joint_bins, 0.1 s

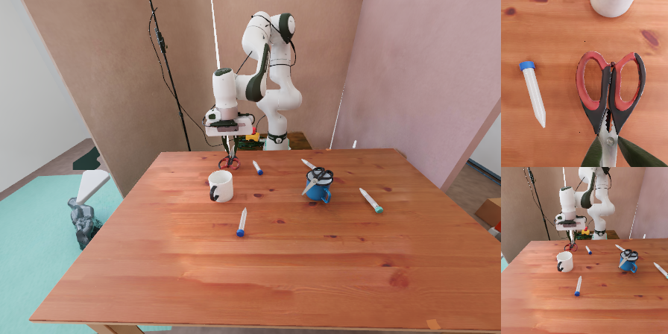R joints -10 -22 -30 -149 -12 132 18, 324 -262 51, 1 0 -100, -3 -100 0, 24. Camera 1112 -184 490, -83 1 -55, 3 100 -4

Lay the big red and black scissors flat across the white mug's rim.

128 126 130 134 129 121 129 0
